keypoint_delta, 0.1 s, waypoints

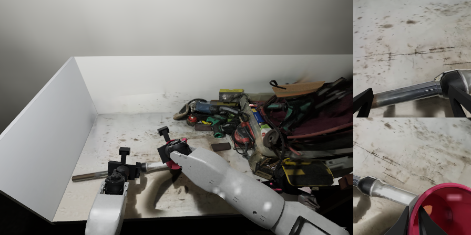R -39 660 469, -27 77 58, 88 -3 47, 11. L -226 728 439, -7 61 79, 99 13 -1, 89. Base. Camera 836, 1 69 72, 100 -1 0

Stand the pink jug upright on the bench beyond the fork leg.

R500500500509499505489501494 L500499501496500499505501499 B514507500
